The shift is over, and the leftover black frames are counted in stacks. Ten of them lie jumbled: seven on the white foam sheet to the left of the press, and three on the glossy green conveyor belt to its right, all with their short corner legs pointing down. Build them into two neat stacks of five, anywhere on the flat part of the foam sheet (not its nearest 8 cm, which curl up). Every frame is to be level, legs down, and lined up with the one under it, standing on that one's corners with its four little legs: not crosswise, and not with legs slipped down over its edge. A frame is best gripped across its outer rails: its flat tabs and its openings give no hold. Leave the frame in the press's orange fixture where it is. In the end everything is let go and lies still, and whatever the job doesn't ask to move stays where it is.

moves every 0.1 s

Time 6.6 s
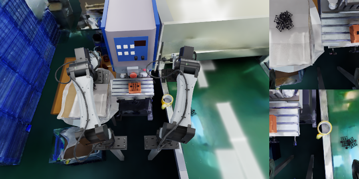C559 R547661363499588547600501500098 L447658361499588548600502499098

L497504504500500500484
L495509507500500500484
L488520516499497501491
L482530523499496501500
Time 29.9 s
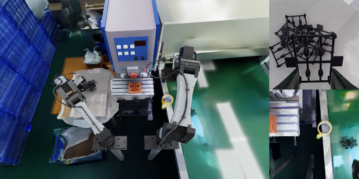C559 R547661363499588547600501500098 L397743397544580542570499428040

L519497478487491518500
L519498478484488525500
L517499476481486529500
L513500475479484531490
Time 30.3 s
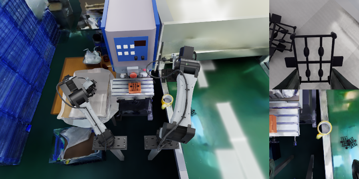C559 R547661363499588547600501500098 L411746386531592525575493434040

L506501476479483530490
L504503474480482528504
L501501477484484524500
L499498478487486520500
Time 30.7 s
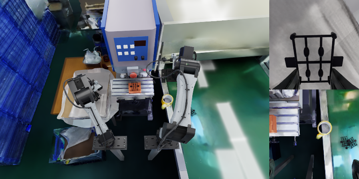C559 R547661363499588547600501500098 L419751378511599505583493444040

L495496485493490516500
L493496490497493513500
L491502496500496511490
L490507502501497509490
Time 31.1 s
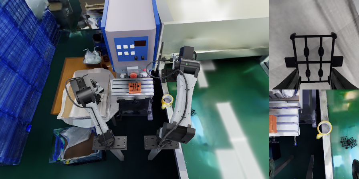C559 R547661363499588547600501500098 L421753373505600498586494449040

L490504505502498508504
L491502504501499507500
L492501501500500507500
L493500501500500506490
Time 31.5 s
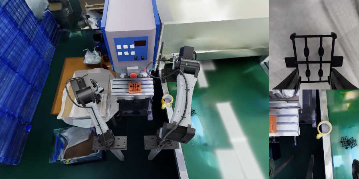C559 R547661363499588547600501500098 L420754374504600500587497450040

L493500501500500506490
L493500500500500506504
L494500500500500505500
L496500499500500503500
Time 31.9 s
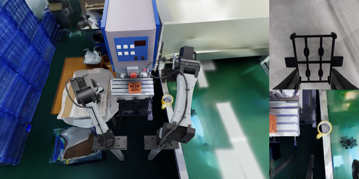C559 R547661363499588547600501500098 L419754375500600500587500450040

L498499499
L499498500500500501490
hold
L500498501501500500504
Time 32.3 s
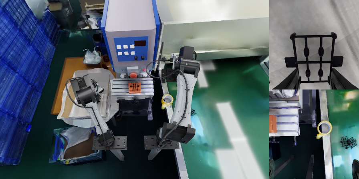C559 R547661363499588547600501500098 L418755374498600499587501450040

L501498501
L501498501
L500497501501500500490
L500497502
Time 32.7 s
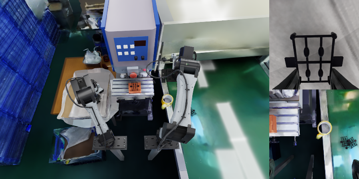C559 R547661363499588547600501500098 L418755374498600499587501450040

L500497502501500500504
L500497502
L500497502
L500497502
L500497502501500500490
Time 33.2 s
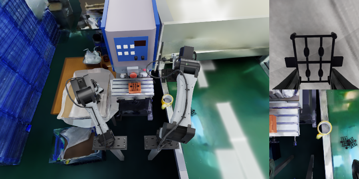C559 R547661363499588547600501500098 L418755374498600499587501450040

L500498501501500500504
hold
hold
L501501500500500499490
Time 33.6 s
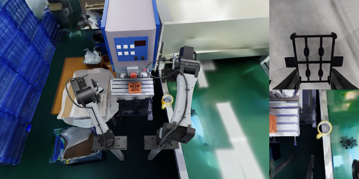C559 R547661363499588547600501500098 L418754374498600500587502450040

hold
L501502500500500499504
L501504500
L502506501
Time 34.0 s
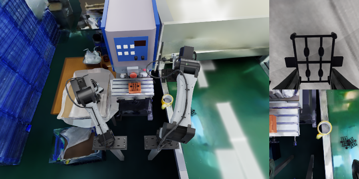C559 R547661363499588547600501500098 L418754375498600501587502450040

L503509501499499500500
L503510500
L503511499498499499490
L502511497498499499504
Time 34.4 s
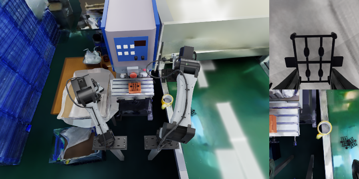C559 R547661363499588547600501500098 L419754376498600502587503451040

L502511496
L502511496
L502511495
L502511495497500499500
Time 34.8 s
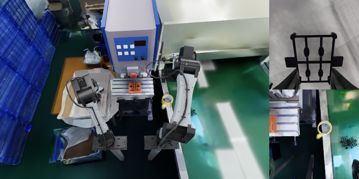C559 R547661363499588547600501500098 L419754376498600502587503451040

L502510495
L502508496
L501503498499500500490
hold
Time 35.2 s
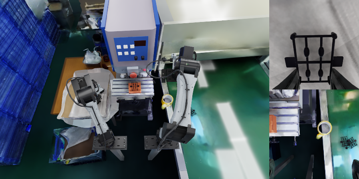C559 R547661363499588547600501500098 L419757375499600500587501451040

L500500499500500500504
hold
L499500500500500500522
L499500500500500500521
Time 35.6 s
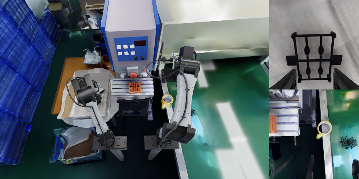C559 R547661363499588547600501500098 L419757375499600500587501451053

L499500500500500500514
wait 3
L498493504502500501500
L496487507504500502500
L497475505504500502500
L498463504504500502500
L497455507504501503500
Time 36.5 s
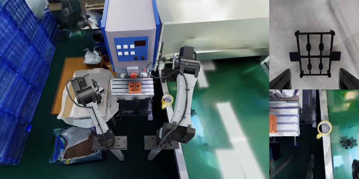C559 R547661363499588547600501500098 L419753375498600501587502451060

L496455509504501503500
L492467519504506505500
L487476530506511508500
L482482543509519513520
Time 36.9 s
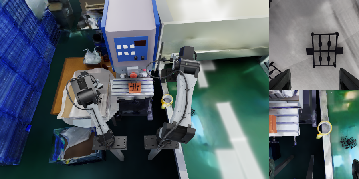C559 R547661363499588547600501500098 L417745381495600507585508447064

L477488552511524517520
L475494554512526518513
L474496555513526518500
L476494549512522516500
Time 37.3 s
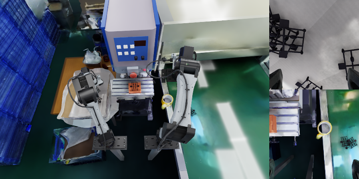C559 R547661363499588547600501500098 L413745392486598517571522433081

L477491547512519514500
L482490539509514511500
L485492532507509508500
L490496522504505506500
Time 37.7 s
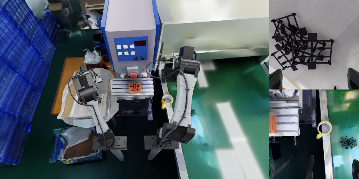C559 R547661363499588547600501500098 L408744402481594527558533425081

L493500514503503504500
L495500510502502503500
L495497509502502503500
L495496509502501503500
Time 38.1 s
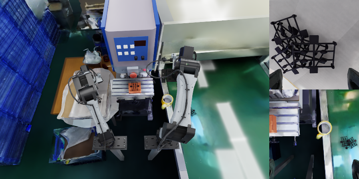C559 R547661363499588547600501500098 L407746404481594527556533424081

L495494510503501503500
L495494509503501503500
L495494509503501503500
L496495508502501503500
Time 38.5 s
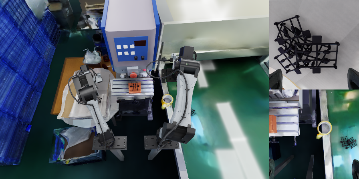C559 R547661363499588547600501500098 L407746404480594528555535424081

L497496506
L499498503
hold
hold
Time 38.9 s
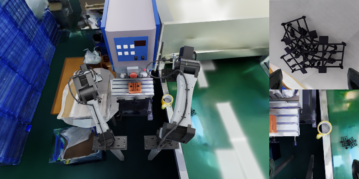C559 R547661363499588547600501500098 L406744406478593530554537424081

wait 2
L500503500
L500505500
L501512500
L501516501
L501518501500500500500
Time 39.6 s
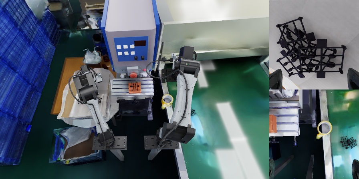C559 R547661363499588547600501500098 L406748407478593530554537424081

L501519500499501499500
L501515499
L501511499
L500504500
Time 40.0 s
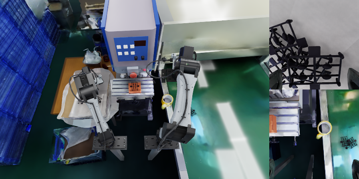C559 R547661363499588547600501500098 L406753406479594528554535423081

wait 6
L501501498
L501501498
L502501499
L502501499
L502501499
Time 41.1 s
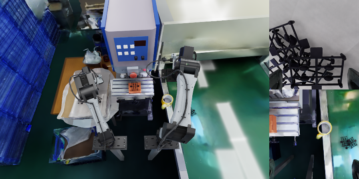C559 R547661363499588547600501500098 L406753407479593529553536423081

hold
hold
hold
hold
L500499500500499500473
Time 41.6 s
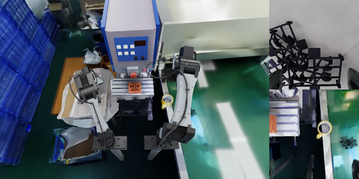C559 R547661363499588547600501500098 L407753406480594529553535423076

L500499500500499500473
L499499500500500501485
L499499500500500501493
L499499500500500501493
L499499500500500501493
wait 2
L498492502501500501490
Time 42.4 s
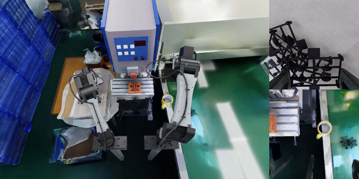C559 R547661363499588547600501500098 L407753406480594529553535423062

L497485505503500502490
L497473504504499502490
L498461503504499502490
L498453502504500502490
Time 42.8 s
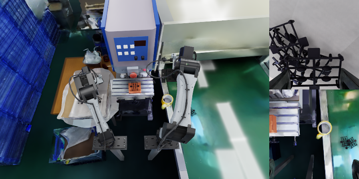C559 R547661363499588547600501500098 L407751406479593529553536423062

L499451501504500502490
L496465495502498501490
L494480489500496500490
L490493481497487496490
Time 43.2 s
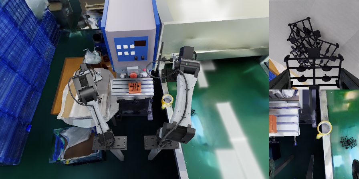C559 R547661363499588547600501500098 L407741406478592532554538425062

L486498474495478493490
L479498468495465489490
L475499464495455486490
L473500463497448483490
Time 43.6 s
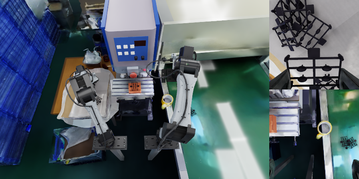C559 R547661363499588547600501500098 L401742397480596520578528444062

L474504461498445481490
L479510460499447480490
L485513463501450479490
L490511470502458482490
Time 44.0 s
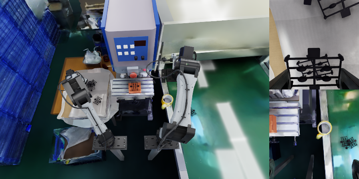C559 R547661363499588547600501500098 L392743386487598513599514490062

L493509476504465485490
L497512480502476488490
L499514483501485491490
L499517492500491494490
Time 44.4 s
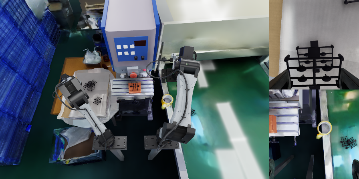C559 R547661363499588547600501500098 L390746380493599512599505514062

L502524496499495495490
L503521498499497496490
L503515499500498497490
L501506500501498498490
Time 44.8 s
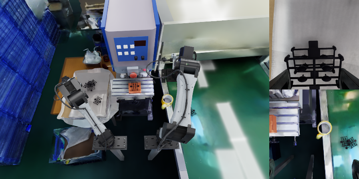C559 R547661363499588547600501500098 L390751379495599511599503516062

L500503501
L501503500
L501503499
L501503498
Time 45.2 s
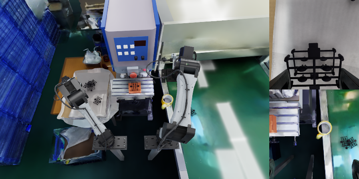C559 R547661363499588547600501500098 L390751379496599513599502517062

L501503498
L501503498
L501503498
L501502499
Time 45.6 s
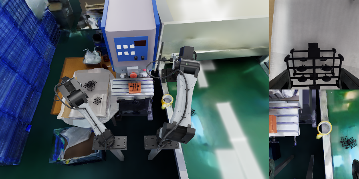C559 R547661363499588547600501500098 L390751379496599512598501518062

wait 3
L499501499
L499503499
L499506499499500499490
L499508498
L499507499
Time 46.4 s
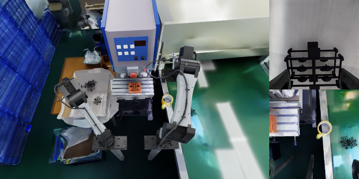C559 R547661363499588547600501500098 L390754378498599511598500518062

L498503501
L497500503
L498499503
L499499502
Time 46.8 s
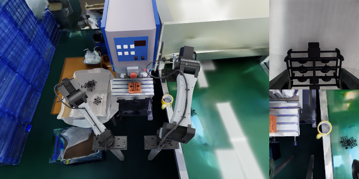C559 R547661363499588547600501500098 L390755378498599511598500518062

L499499502
L499499502
L499499502
L499499501
L499499501
L499499501
L499499501
L499499501
L499499501
hold
L499499501
L499499501
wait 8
L500500500500499500521
L500500500500499500521
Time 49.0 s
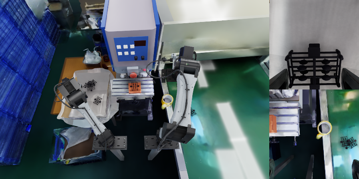C559 R547661363499588547600501500098 L390754378497599512598501518066

L500500500500499500516
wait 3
L498493502501500501500
L497487504502500502500
L498477503
L499467501
L501464506
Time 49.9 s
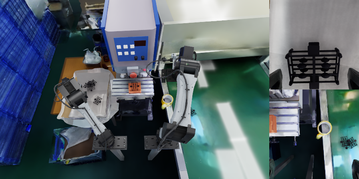C559 R547661363499588547600501500098 L390753378498599511598500518082

L501463511503501502500
L502470525506507501500
L506479532507513499500
L511484547510522496500
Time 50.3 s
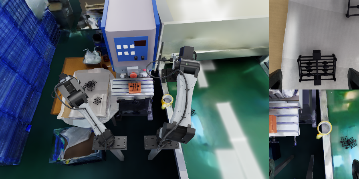C559 R547661363499588547600501500098 L388744386496598518599501513082

L516492556511529494500
L520502555509532491500
L523505549508533489500
L523503539505529490500
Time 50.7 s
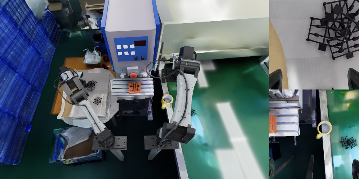C559 R547661363499588547600501500098 L388743405507595530599497486082

L522500531504525490500
L522501519501517492500
L521503512499512493500
L520508502497508494500
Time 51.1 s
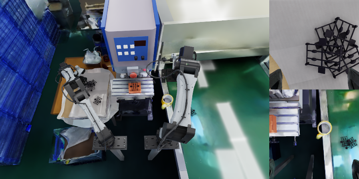C559 R547661363499588547600501500098 L390743413515593532596494471082

L517510499497505495500
L514509497497504496500
L512506498498503497500
L511505499499503497500
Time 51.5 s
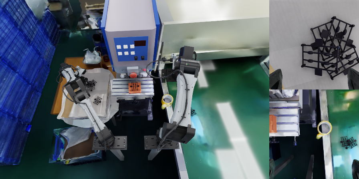C559 R547661363499588547600501500098 L391744413517594530595492470082

L511504499499503497500
L510504499499503497500
L510504499499503498500
L509504499499503498500
